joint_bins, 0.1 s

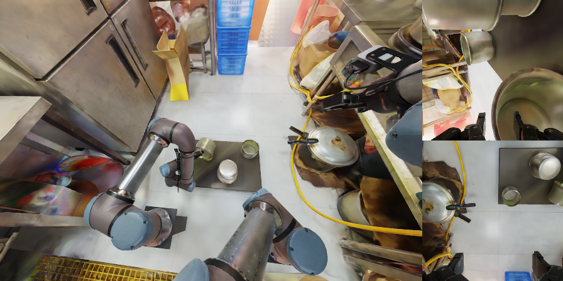R joints 44 -128 110 -95 -71 -41, 369 -346 878, 49 -4 -87, 2 100 -3, 88. L joints 74 2 115 -270 -119 -60, 481 153 235, 63 -67 -40, -7 46 -88, 38. Camera 61 -18 1204, 48 10 -87, 9 -99 -6

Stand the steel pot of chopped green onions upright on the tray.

128 128 128 128 128 128 255 125 128 123 132 131 126 110
